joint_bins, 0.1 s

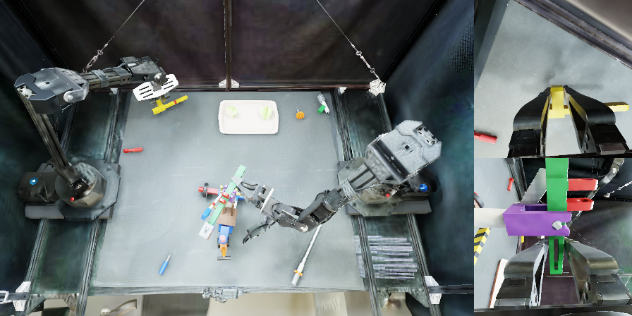R joints 28 15 41 -116 75 57, -31 -18 186, 51 86 1, -5 2 100, 18. L joints 51 16 19 19 54 -81, 334 261 49, 20 17 -97, 51 -86 -5, 16. Camera -319 -5 974, 41 -2 -91, -2 -100 2

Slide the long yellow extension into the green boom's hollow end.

128 128 128 128 128 128 0 127 127 125 118 131 144 0
